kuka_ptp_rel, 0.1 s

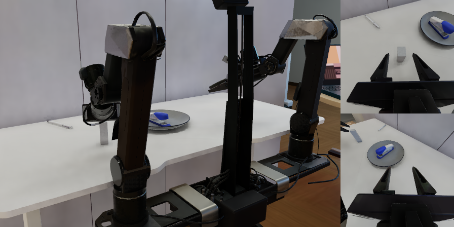R joints 12 87 -22 -39 32 -15, 300 -179 127, 65 67 -37, 72 -70 1, 57. L joints -1 76 -14 -30 -17 10, 277 280 89, 80 -30 -52, -36 -93 -1, 63. Camera -647 646 386, 80 -53 -28, -55 -83 0

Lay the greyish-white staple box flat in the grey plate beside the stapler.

R: GRIP(57.6)
L: PTP_REL {A1 -0.80, A2 2.44, A3 0.29, A4 -3.06, A5 0.64, A6 -0.62}
L: GRIP(63.5)
